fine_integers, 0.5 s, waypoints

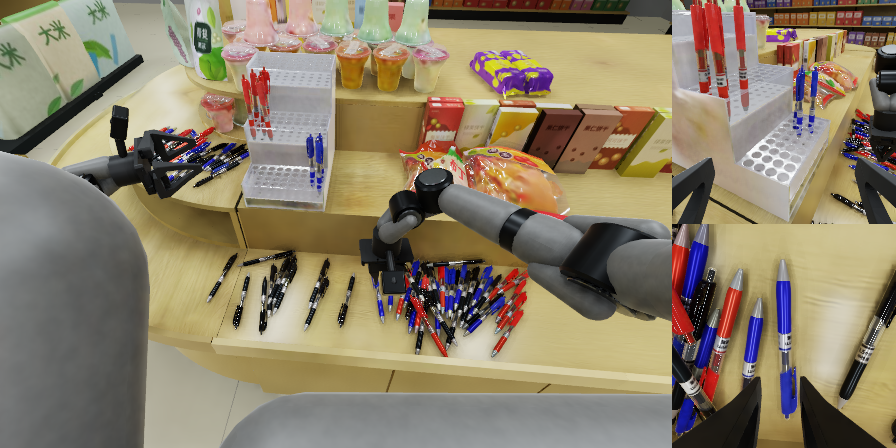R 482 -41 64, -10 -1 -99, -4 100 -1, 24. L 599 334 300, 39 -92 0, -92 -39 0, 90. Base. Camera 65 59 663, 70 0 -72, 0 -100 0
48239,-4101,6381,590,-30359,152,2379,59875,33398,29967,15009,-9918,14970,8957,0,0,0

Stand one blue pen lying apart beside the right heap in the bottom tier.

48224,-4102,6403,586,-30363,154,2403,60021,33011,30409,14891,-10045,14939,9000,0,0,-5
